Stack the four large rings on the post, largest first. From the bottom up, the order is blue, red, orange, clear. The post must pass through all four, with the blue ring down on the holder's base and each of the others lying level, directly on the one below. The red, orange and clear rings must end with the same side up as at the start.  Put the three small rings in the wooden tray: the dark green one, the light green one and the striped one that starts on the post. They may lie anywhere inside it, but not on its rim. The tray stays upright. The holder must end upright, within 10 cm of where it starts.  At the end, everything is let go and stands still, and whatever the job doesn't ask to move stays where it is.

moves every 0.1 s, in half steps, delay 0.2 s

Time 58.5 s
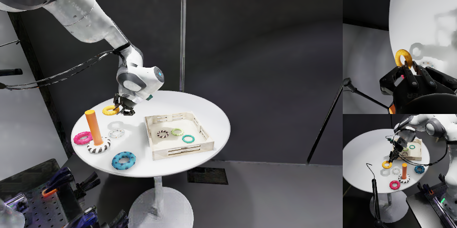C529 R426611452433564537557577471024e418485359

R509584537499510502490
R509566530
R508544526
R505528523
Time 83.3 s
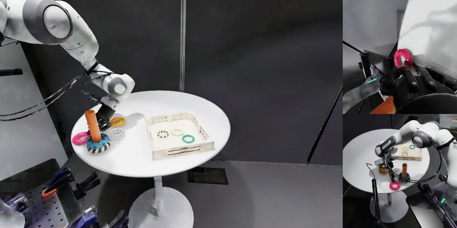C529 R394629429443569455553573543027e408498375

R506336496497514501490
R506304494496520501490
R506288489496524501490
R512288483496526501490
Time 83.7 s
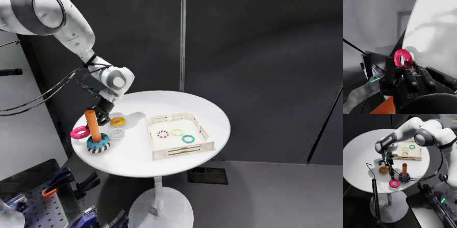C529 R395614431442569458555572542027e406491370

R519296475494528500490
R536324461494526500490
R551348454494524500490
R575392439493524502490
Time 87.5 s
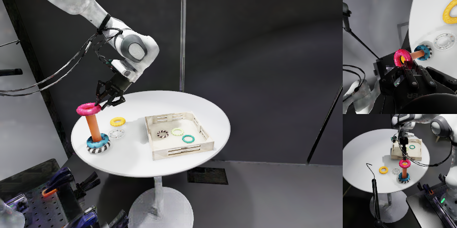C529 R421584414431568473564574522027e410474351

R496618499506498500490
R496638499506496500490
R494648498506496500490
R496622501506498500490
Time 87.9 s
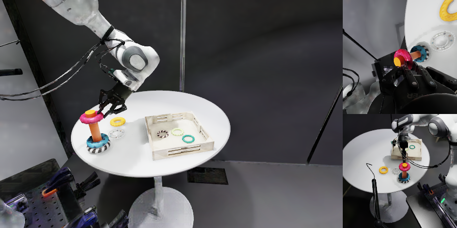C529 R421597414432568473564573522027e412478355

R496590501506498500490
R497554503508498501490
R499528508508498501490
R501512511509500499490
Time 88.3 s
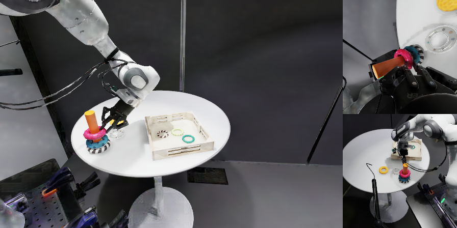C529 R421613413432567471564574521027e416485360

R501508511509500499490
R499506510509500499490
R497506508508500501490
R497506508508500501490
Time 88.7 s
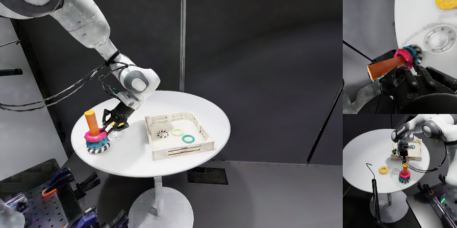C529 R421614413432568471564574521027e416486361

R497506508508500501490
R498506506506500500490
R497504501
R499504497
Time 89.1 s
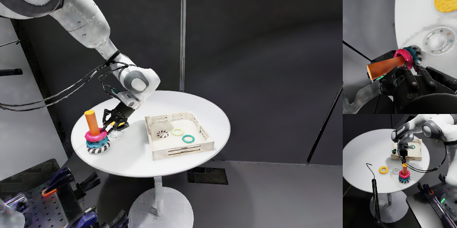C529 R421614414432568473564573523027e416486361

R499502496
R499500496
hold
hold
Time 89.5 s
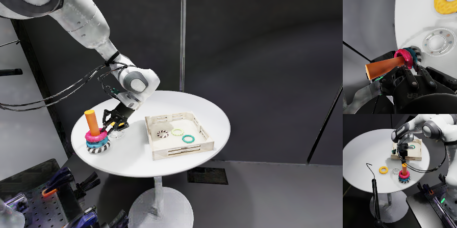C529 R421615414432568474564573524027e416486361

R499496497
R499496497
R499496497
R498496499
R502496501500500500514
R504496501500500500508
R516484508500500500508
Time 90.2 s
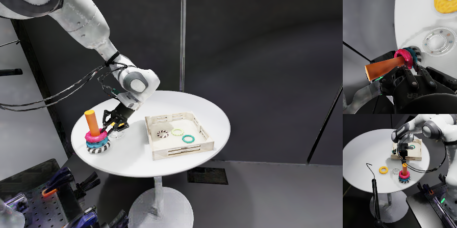C529 R421615414432568474564573524030e416486361

R529472514
R546466545500520500500
R559460575500540500500
R561476609497564501500
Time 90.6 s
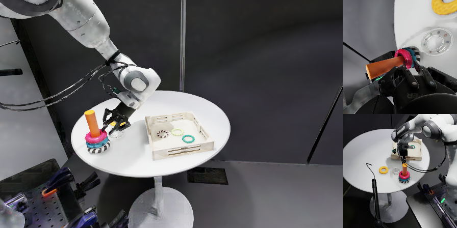C529 R424613416432570476565572524035e416486361

R558494629496580501500
R549522643494588500500
R539546650492590499500
R521566640491584501500
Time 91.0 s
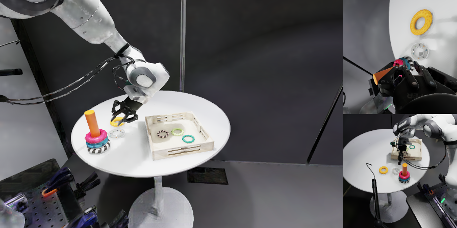C529 R432609433429571503571571501035e418486361

R504576632492576504500
R489574597492552504500
R478566566492530504500
R483544539494514504500
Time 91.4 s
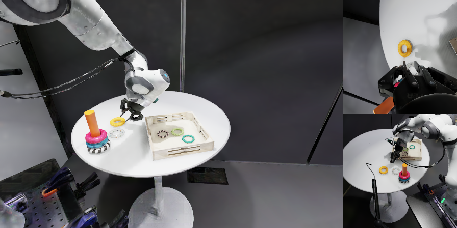C529 R435618452437572530567570473035e419490364

R491524527496508505500
R499510523498506506500
R502504520498504506500
R502504520498504506500
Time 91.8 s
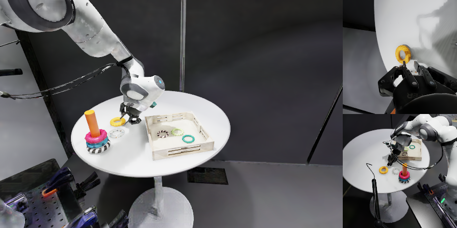C529 R432623454438572531565569470035e418493366

R501506517496504505500
R499506515
R499506510
R501506504
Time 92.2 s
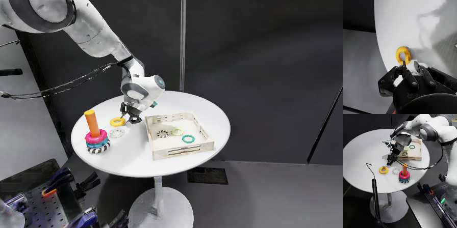C529 R432623456438572532564570468035e419494367

R501502498
R499498496
R498496493
R497496495
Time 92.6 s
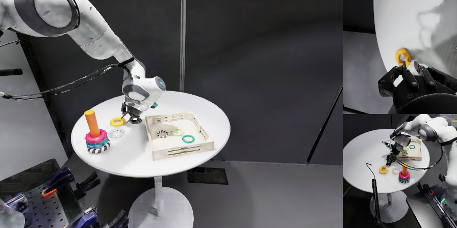C529 R433624458438571533563570467035e420495367

R497496495
R497496495
R497498495
R499496497
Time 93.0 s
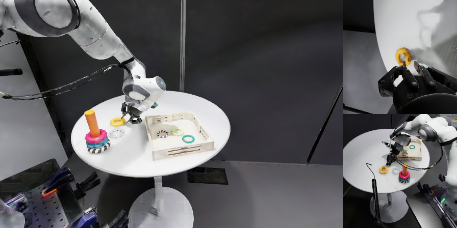C529 R432624457437571532563570467035e420495367

R499496497
R499496497
R491504503
R482510511
R477518513
R477524513
R481528513
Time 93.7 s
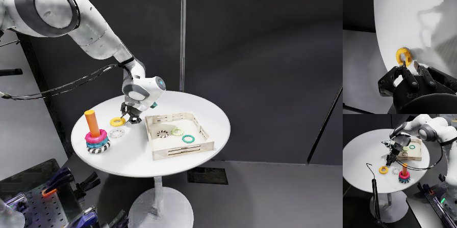C529 R431624458436571531563571468035e420495367

R485530512
R492530512
R496528513501504496500
R498526512501504496500
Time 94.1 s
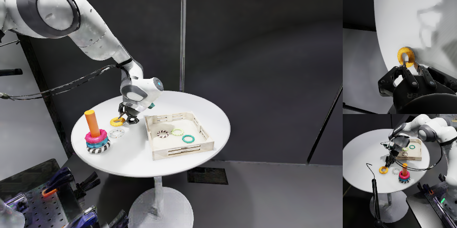C529 R428625458435570530563571468035e419496368

R500524513501504496500
R502522513503504497500
R504522514503504497500
R504522514504504495500
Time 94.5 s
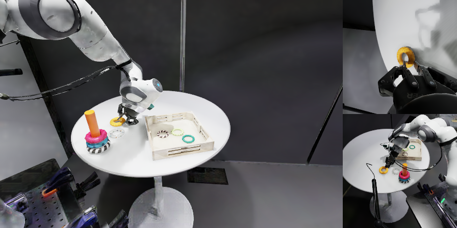C529 R427627458435570529563571468035e419497369

R504520514504504495500
R503518516504504495500
R504516514503504497500
R504516514503504497500
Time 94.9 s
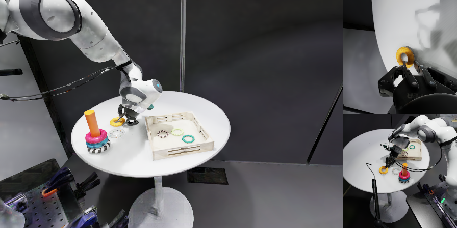C529 R427627458436571530563571468035e419497369

R502514513
R501512509
R502506507
R503504503
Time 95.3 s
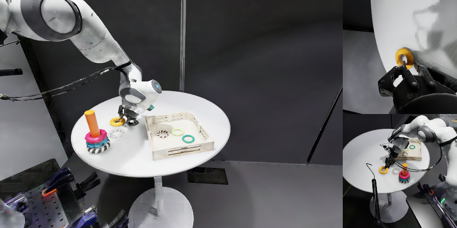C529 R427629460437571531563570467035e419498369

R503504499
R503504499
R501504496
R501504496
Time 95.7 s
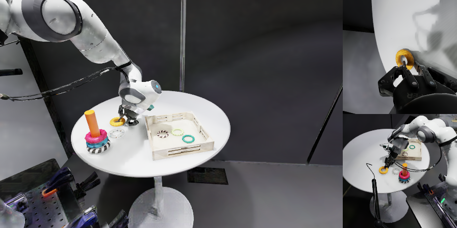C529 R427629460437571532563570467035e419498370

R501504496
R501504496
R501504496
R501504496
R501504496
R501506496500500500491
R501508496500500500491
R501508496500500500489
hold
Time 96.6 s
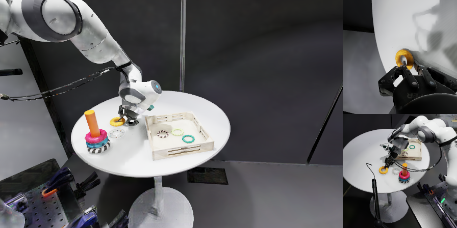C529 R428629460437571532563570468025e419498370

R498504499500500500492
R498504499500500500494
R498504499498500499477
R498502499498500499477
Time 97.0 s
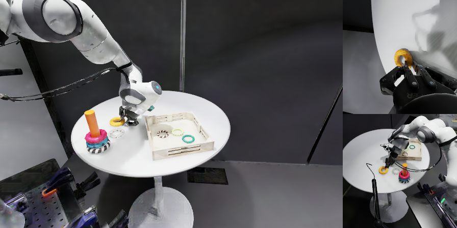C529 R428629460437571532563570468023e419498370

R497490497498500499477
R496476494
R496450488
R495422484
R492376461
R487336439
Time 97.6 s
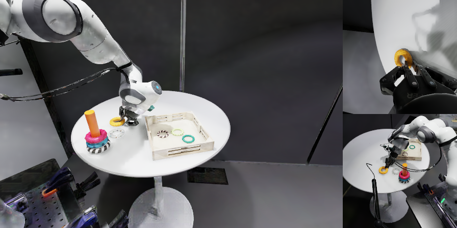C529 R428628460438571533564570468023e418495368

R478306413
R475292392
R470294376495500503490
R465302364494500504490
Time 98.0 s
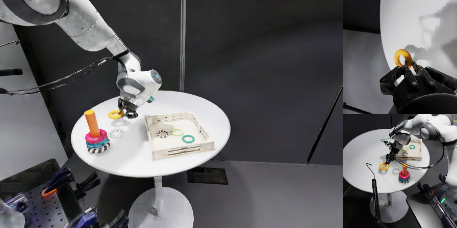C529 R429610456438571534564570469023e414485361

R461320350492500504490
R461336339492502504490
R458372328493502502490
R456402321493502502490
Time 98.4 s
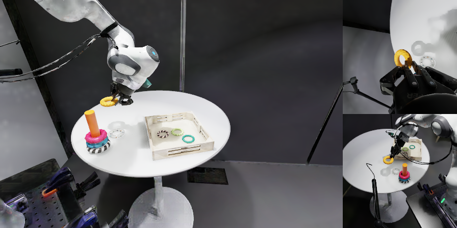C529 R427586441438571533564571470023e405470344

R454442320493502502490
R455470325495502503490
R460496362
R465512398
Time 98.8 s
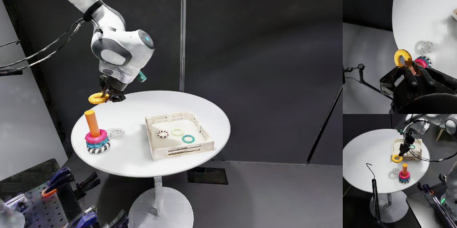C529 R424577417438571533563570468023e397461328

R473506434
R482500460
R490490473
R494486479
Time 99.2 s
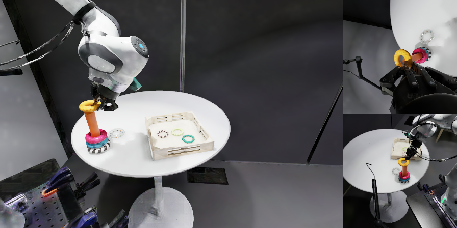C529 R421580409436570532562571467023e394459323

R494484481
R494484481
R494484481
R494488485
R495492490
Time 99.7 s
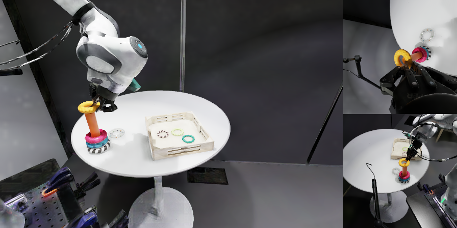C529 R421579408437571532563571468023e393459321

R495496496
hold
R499502504
R501504504
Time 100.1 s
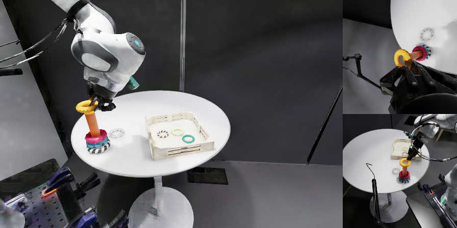C529 R420578406438571532564570469023e391458319

R503502503
R503502503
R503502503
R503502503
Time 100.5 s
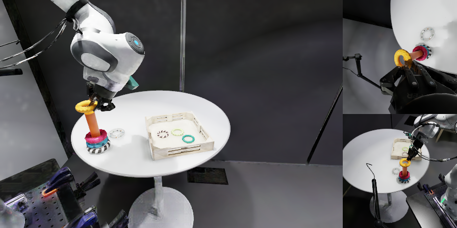C529 R420578406438571532563570468023e391458319

R503502503
R503502503
R503502503
R503500503
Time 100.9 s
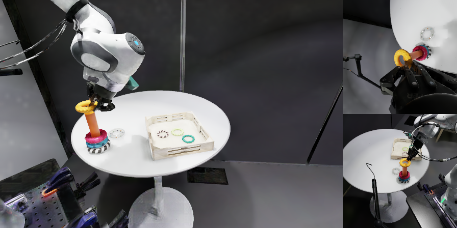C529 R420578406437571532563570467023e391458319

hold
hold
hold
hold
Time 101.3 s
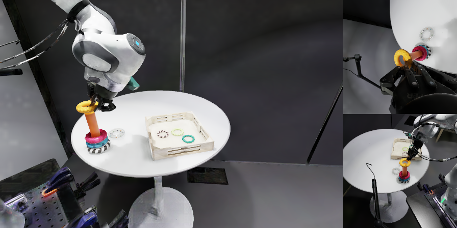C529 R420578407437571532563570467023e392459320

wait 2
R500506500
R503512499
R503522499
R503530499
R504538501
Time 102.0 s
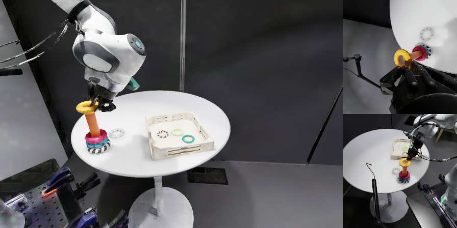C529 R420579406437571532563570467023e392459321

R505544504
R506554506
R508560509506500496490
R505576510506500496490
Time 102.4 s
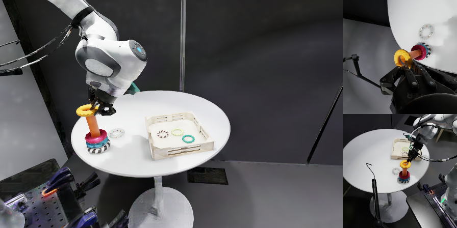C529 R420584405436571530562570466023e395460323

R504588512508502496490
R503596511507502498490
R501602509505502497490
R503590509
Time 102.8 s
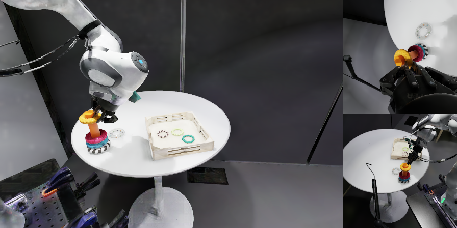C529 R420596405436571530562570466023e400462330

R504574512506500496490
R506552513506500496490
R506538513506500496490
R504524512506502496490
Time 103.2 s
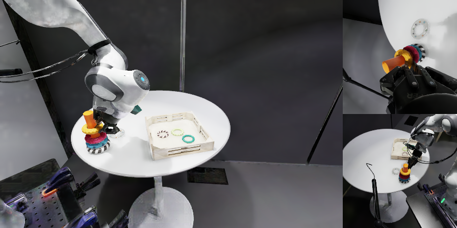C529 R420605405436571529562571466023e404465336

R505514510506502494490
R503510509506502494490
R504508508506502494490
R502508507506502496490
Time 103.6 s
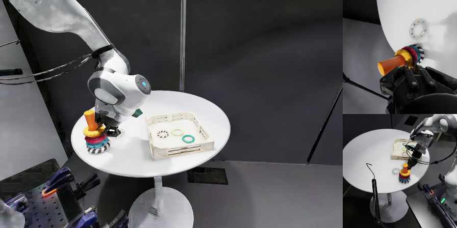C529 R420607406436571529562571466023e406466338

R502508507506502496490
R501508504506500496490
R498506499
R497504497
